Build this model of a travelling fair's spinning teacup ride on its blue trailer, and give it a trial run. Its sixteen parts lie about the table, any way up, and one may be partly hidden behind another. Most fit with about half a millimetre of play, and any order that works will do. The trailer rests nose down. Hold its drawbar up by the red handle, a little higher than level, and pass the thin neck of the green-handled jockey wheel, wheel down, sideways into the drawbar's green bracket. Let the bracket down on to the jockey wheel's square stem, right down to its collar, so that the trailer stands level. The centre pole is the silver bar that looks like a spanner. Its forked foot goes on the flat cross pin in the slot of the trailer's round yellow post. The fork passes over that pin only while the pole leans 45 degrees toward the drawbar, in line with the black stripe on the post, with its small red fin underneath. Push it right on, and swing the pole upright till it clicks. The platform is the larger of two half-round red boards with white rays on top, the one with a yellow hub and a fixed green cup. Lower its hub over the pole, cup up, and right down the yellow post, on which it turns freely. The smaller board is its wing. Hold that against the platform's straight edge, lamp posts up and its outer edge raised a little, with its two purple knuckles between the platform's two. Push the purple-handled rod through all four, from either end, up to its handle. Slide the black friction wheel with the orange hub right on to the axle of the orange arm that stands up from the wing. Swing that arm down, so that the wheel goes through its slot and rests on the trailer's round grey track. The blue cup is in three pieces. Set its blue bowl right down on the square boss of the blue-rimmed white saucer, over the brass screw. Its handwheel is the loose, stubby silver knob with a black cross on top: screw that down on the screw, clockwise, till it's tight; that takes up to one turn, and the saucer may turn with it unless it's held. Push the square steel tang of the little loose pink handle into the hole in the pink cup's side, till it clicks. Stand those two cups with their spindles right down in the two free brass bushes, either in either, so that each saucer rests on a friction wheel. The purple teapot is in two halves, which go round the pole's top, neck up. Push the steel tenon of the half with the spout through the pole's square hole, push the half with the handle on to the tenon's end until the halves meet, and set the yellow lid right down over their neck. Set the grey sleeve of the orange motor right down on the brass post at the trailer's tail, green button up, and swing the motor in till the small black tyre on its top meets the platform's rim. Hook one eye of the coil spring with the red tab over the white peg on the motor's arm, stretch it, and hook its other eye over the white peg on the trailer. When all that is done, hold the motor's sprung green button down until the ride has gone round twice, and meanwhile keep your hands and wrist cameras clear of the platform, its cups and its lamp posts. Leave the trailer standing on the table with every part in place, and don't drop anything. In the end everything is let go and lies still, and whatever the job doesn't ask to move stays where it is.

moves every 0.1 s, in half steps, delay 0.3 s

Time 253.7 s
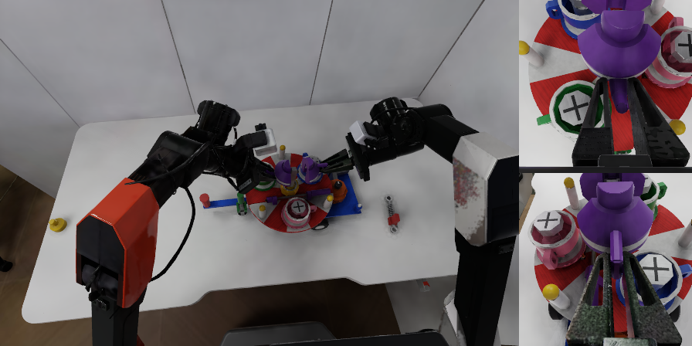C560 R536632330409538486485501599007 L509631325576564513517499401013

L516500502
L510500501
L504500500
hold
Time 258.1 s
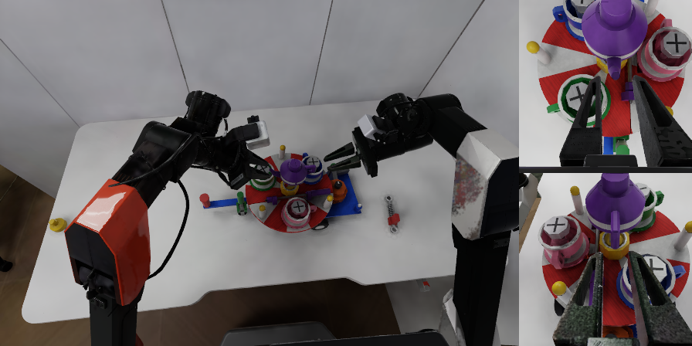C560 R538627330408536485484500599017 L505625324576563512516500401023

R504502502 L488498501
R504502502 L490496501
L494498501
hold
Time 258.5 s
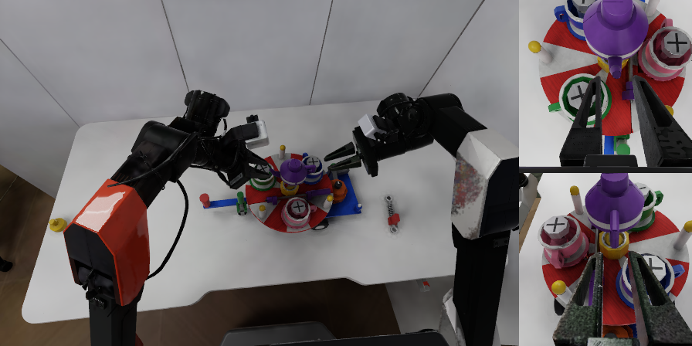C560 R538627330408536485485500599017 L504625324576563513516501401023

hold
hold
hold
R503500492493506489509 L492504501500492500508
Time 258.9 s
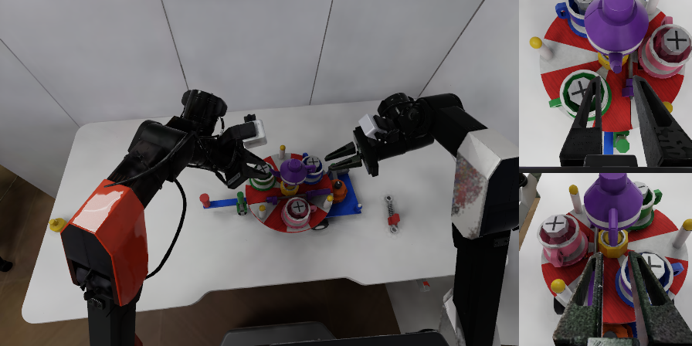C560 R539627330408536486485501599017 L503624324576564513517500401023

R506502485488510479509 L482504502502486500508
R519500474482522462506 L452506498508468501505
R532500469476534447500 L430500496514454502500
R542512465478546445500 L399498484520438502500
R548526467482552448500 L382490478524428501500
R558540464487560454500 L368490475526420499500
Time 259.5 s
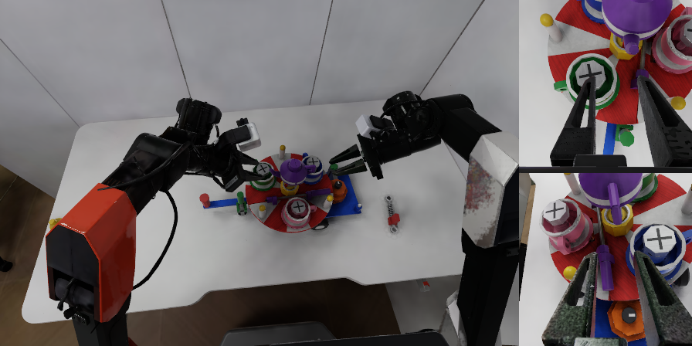C560 R543630328416554492501516599026 L498629326572565525532501405031

R564544465493566459500 L364492474528418499500
R571542458498570468500 L368494475528418501500
R573536458501572472500 L372498475524420501500
R577536457508574479500 L376506478522422501500
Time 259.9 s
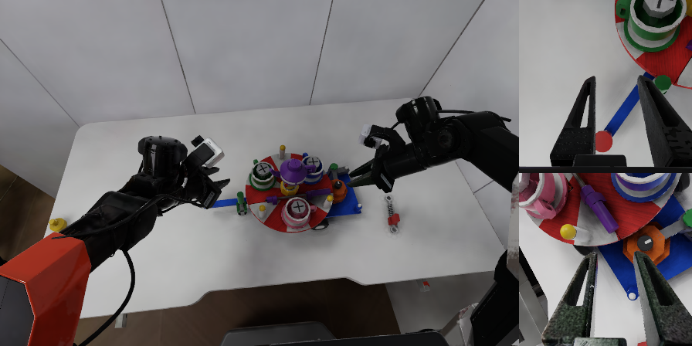C560 R554637324443581513548521585026 L476633325547562563574512434031

R577538457514574482500 L374512479522422501500
R580548453517572488500 L375528482520420502500
R576558454521570494500 L375540482518420502500
R566556455518558498500 L377554484514422502500
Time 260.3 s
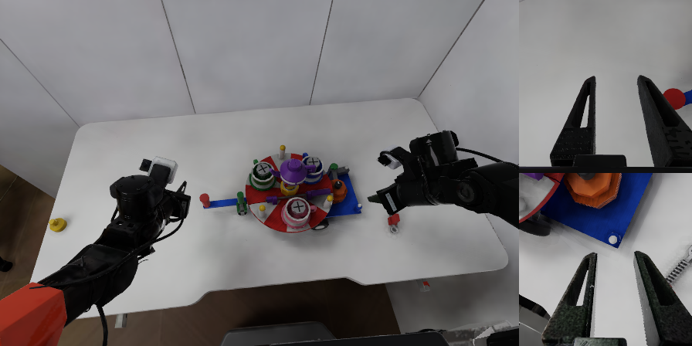C560 R571645317473589538588507547026 L450635322501550587597520487031

R553548456516544498500 L375566484512420501500
R536530470514530500500 L373572483510418501500
R521518476510518501500 L373576483510418501500
R507506489506506501500 L373578485508418501500
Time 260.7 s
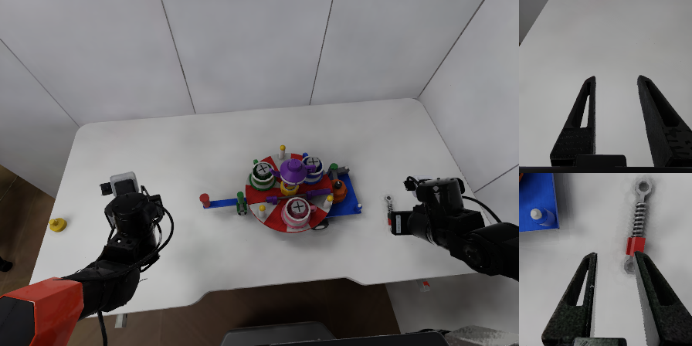C560 R586655310500583556600499501026 L425639318452536580588517545031

L371580485508418501500
L375580484506420501500
L377578482504422500500
L401564485502438502500
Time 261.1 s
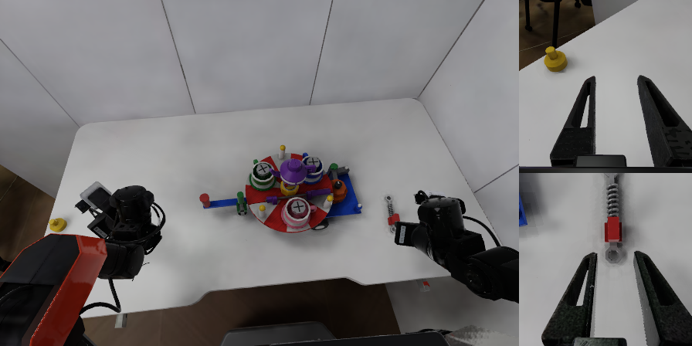C560 R590658306507580560599499490026 L401649314416528546549506587031

L421550487500454502500
L451536490498472500500
L468524494496482500500
L484514496498492502500
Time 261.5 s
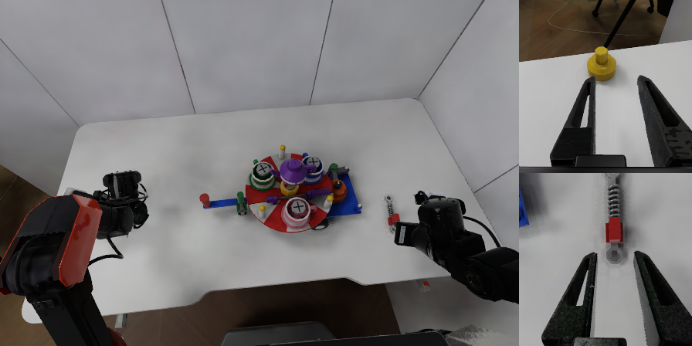C560 R590658306506580560600500490026 L381659311404526505505498600031

L494508499
L498504498
hold
hold
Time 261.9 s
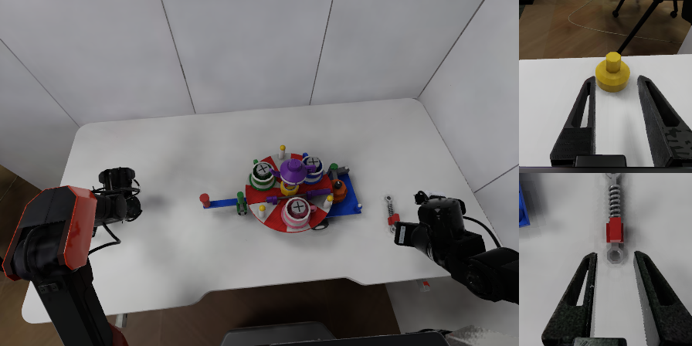C560 R589658306506580560600500490026 L376662311404526495494499600031

hold
hold
R503510508 L490504499
R506520515498502500500 L478508497
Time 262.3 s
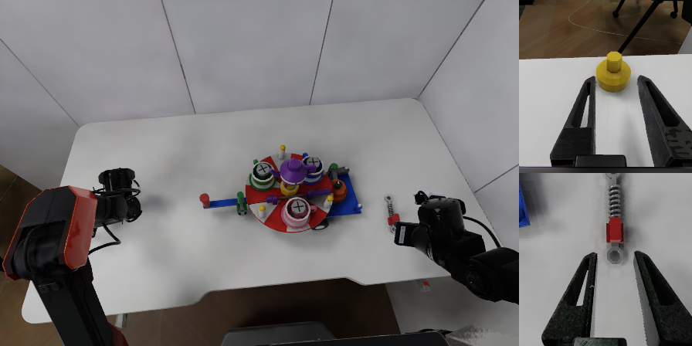C560 R589658306506580560600500490026 L376663310404526495494499600031

R507536523 L460514495
R507546529 L449518492
R507544525 L451518490
R506540519 L459516491
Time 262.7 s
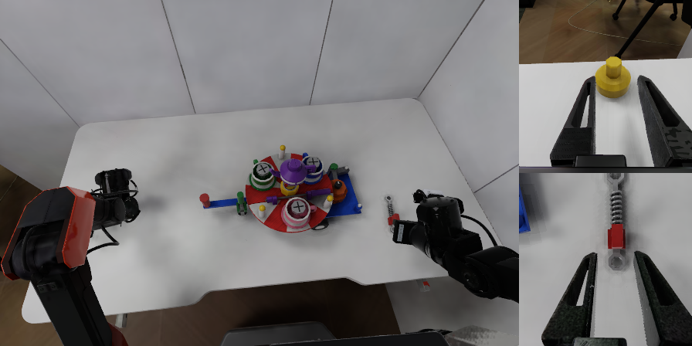C560 R589660309506579561600500490026 L373663311403525495495499600031

R505526511 L472512495
R505518507 L482510496
R504510502 L492506497
R502506502 L498504500
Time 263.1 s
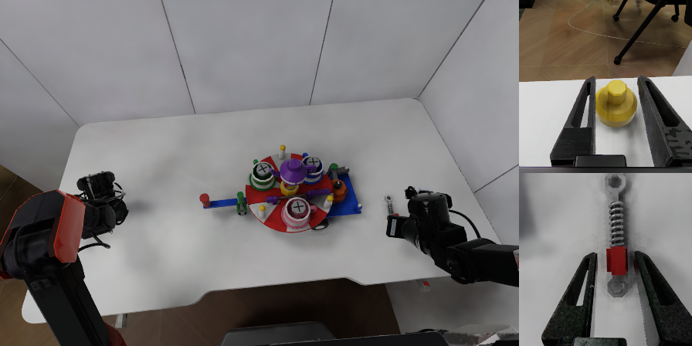C560 R590667313506579561599500490026 L365665310403525495494499600031

R502504500
hold
hold
R502502500498500500473 L500502502500500498470
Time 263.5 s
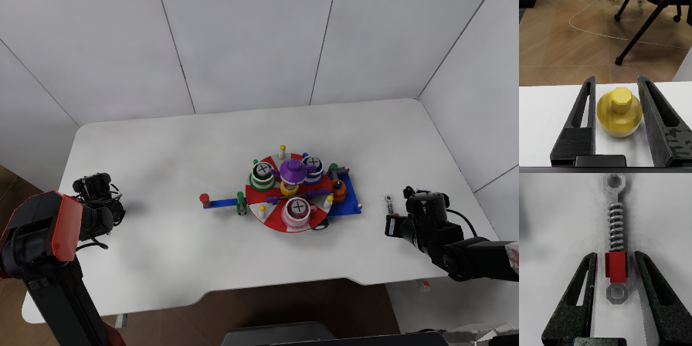C560 R590668314506580560599500490026 L364666309403525494493499600031

R502502500500500500473 L500502502500500498470
R500502498500500500486 L500502500498500500483
R500500500500500500491 L500500500500500500488
R500500500500500500491 L500500500500500500488
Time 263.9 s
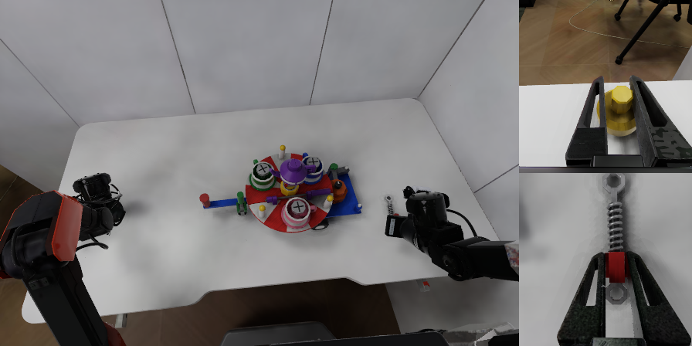C560 R590668314506580560599500490012 L364666309403525494494499600016

R500500500500500500491 L500500500500500500488
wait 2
R500486500 L500484500
R500472502 L500470500
R500456502 L500452500
R497442506 L500438504
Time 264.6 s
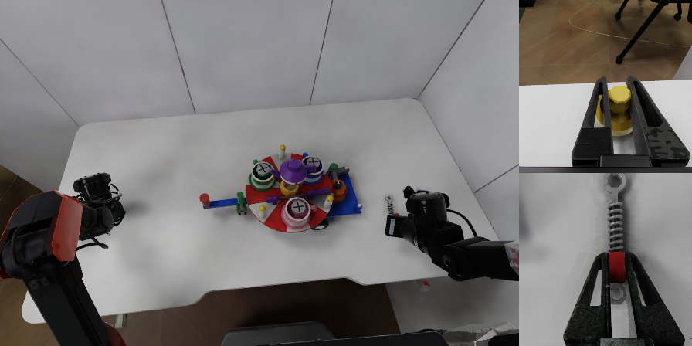C560 R590668314506580560599500490009 L364666309403525494494500600013

R497452506 L500446504
R499466506 L500458502506500501490
R500484502 L500476500
R500492502 L498486500
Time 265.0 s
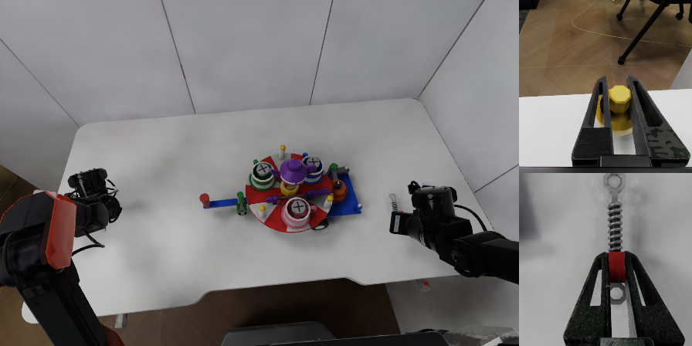C560 R591661314507581559599499490009 L364660309404526493494501600013

R500496502 L498492500
L500494500
L500494500
L500494500
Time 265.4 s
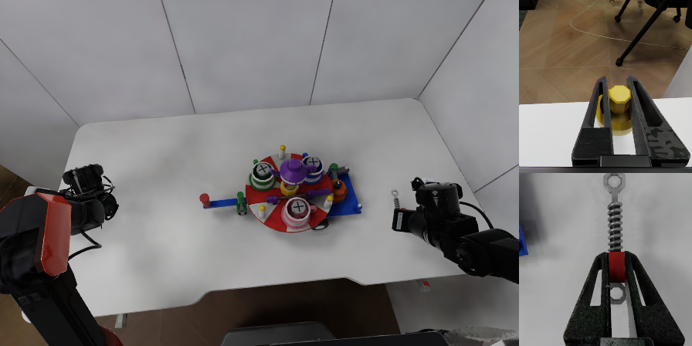C560 R591659314507580559599499490009 L364657309404526494494500600014

L500496500
hold
hold
hold
hold
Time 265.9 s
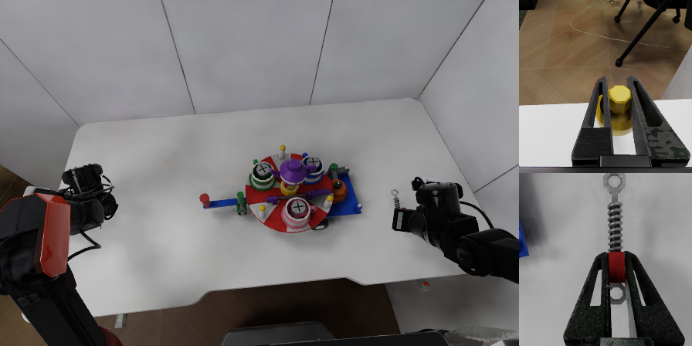C560 R591658314506580560599500490009 L364656309404526494494500600014

R487496509498496500491 L518492504500504500490
R472492519496492500491 L537484508500510500490
R443482544494486501491 L575464515500520500490
R421478557490480501491 L605448518500528502490
R410474566490476501491 L624434520502534502490
R410476564490478501491 L628428521504536502490
R423488554492482501491 L630426521504536500490
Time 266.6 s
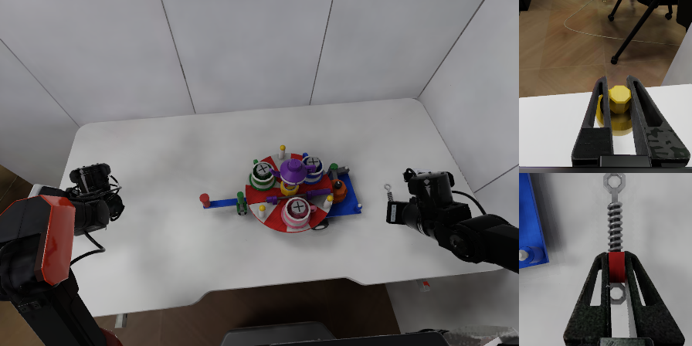C560 R584656319503582557600499496009 L371653310404527501501501600014

R434498545492484499491 L631428519504536500490
R457508527494488499491 L630428521504536502490
R470512519496492500491 L632428521504536500490
R485510506 L633430519504536500490
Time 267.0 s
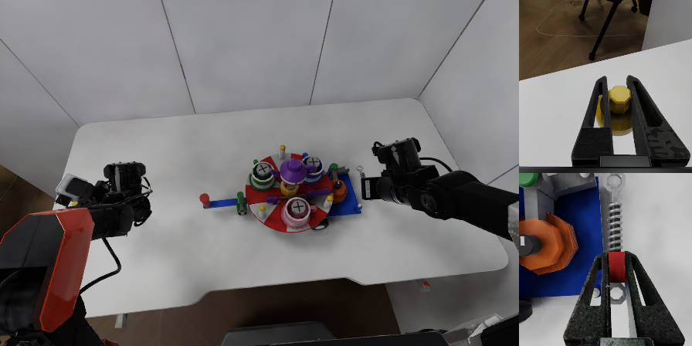C560 R569651330495585552600500509009 L394643313406527520522502598014

R492504503 L633432519504538500490
R496504498 L633438517502538500490
R496504498 L633440517500536502490
R496504498 L637450518500538502490
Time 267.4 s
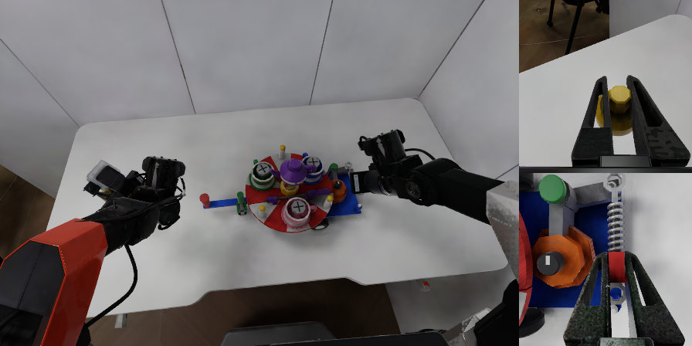C560 R565652334493586550599500513009 L414632316411526538539501592014

R496504498 L639460518502538500490
R498504498 L643476516500538502490
L645486517498540502490
L647494517498540504490
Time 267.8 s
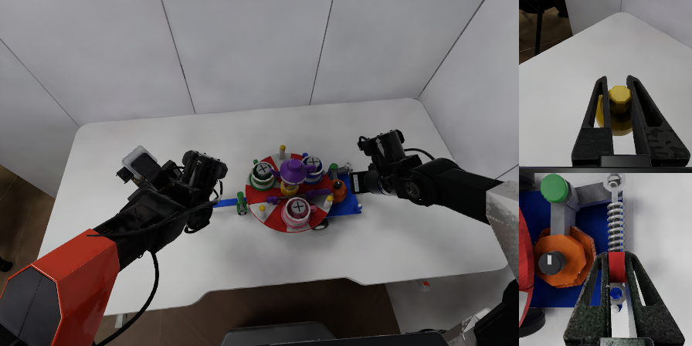C560 R564652334493586550599500513009 L440620320424526559561500579014

L647496517498538502490
L649498517498538500490
L649500517498538502490
L649500515500538502490
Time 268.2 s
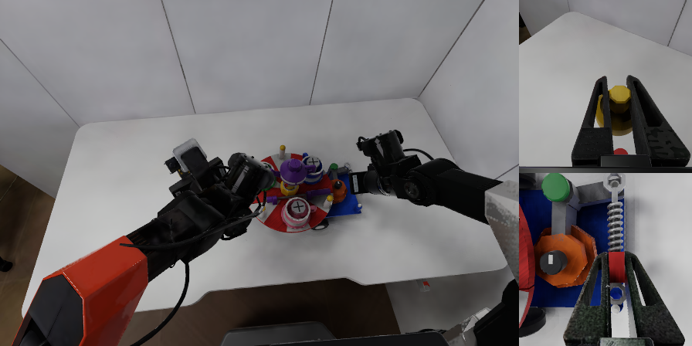C560 R564653333493586550599500513009 L461615323437525574576501564014

L647502515500538502490
L644504512498536502490
L640506512498534502490
L620518510498530502490
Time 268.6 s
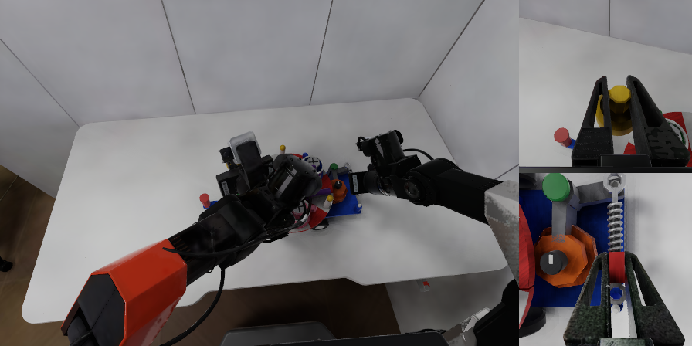C560 R564653333493586550599500514009 L487612327457525587590502544014

L600532507498524502490
L566534506498516504490
L544532503500510504490
L522522501
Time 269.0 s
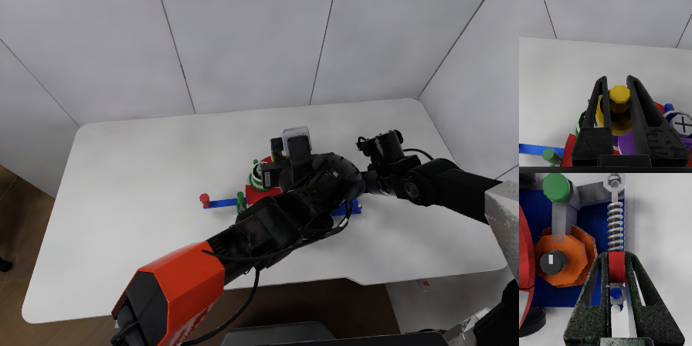C560 R564653333493586550599500514009 L513610329479526594598501521014

L510514499
L506508499
L504506500
L504506500
